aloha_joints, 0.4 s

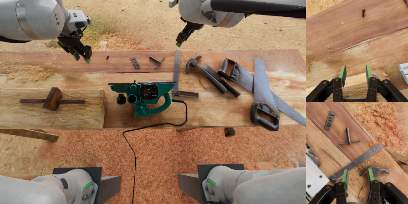R joints 9 9 4 -123 14 144 -46, 591 -147 192, 17 21 -96, 76 -66 -1, 45. L joints -11 7 11 -131 -3 139 22, 534 306 137, 3 -1 -100, -33 -95 0, 48. Camera 68 5 694, 40 -3 -91, -2 -100 2
[-0.195, 0.130, 0.197, -2.283, -0.049, 2.430, 0.383, 0.54, 0.153, 0.162, 0.069, -2.151, 0.251, 2.506, -0.809, 0.52]

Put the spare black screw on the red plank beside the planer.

[-0.209, 0.530, 0.121, -1.846, -0.086, 2.361, 0.421, 0.55, 0.031, -0.244, -0.037, -2.469, 0.521, 2.474, -1.182, 0.51]
